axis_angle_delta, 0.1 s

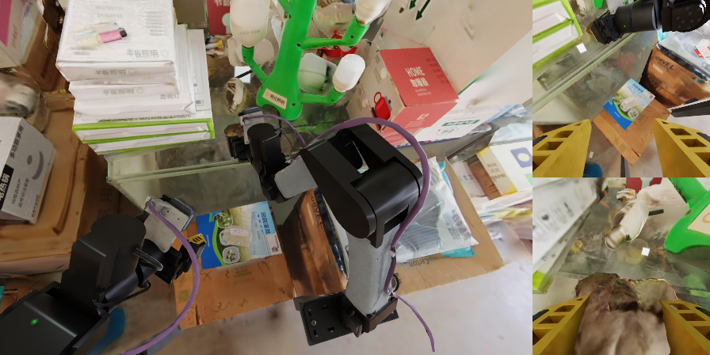R 482 -126 12, 88 12 -45, 14 -99 0, 58. L 226 50 115, 52 -52 -68, -71 -70 0, 61. Camera 95 -22 615, 37 -20 -91, -23 -97 12

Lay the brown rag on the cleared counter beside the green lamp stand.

right position: -0.2 -0.1 -0.5; rotation: -0.37 0.92 -0.13 1.0; gripper: 4.7
left position: 0.0 0.0 0.0; gripper: 6.2
